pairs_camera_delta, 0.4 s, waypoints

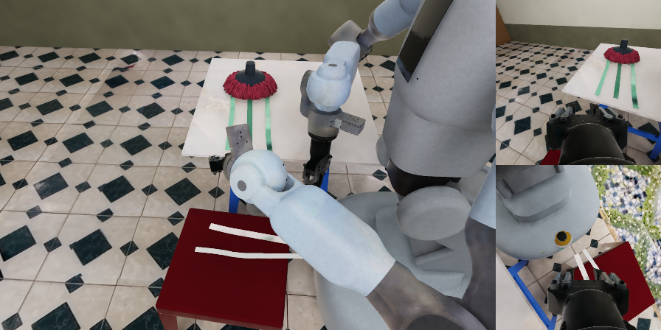R 173 77 916, -3 85 53, -57 42 -71, 43. L -72 -20 877, -30 -14 94, 94 -20 27, 33. Camera 692, 0 -72 -70

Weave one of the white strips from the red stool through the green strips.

R: position x=-9 y=+116 z=+90 rotation rx=+12.4 ry=-15.7 rz=-15.1 grip=-1 | L: position x=+59 y=-22 z=+78 rotation rx=-5.3 ry=+15.4 rz=+9.4 grip=-2
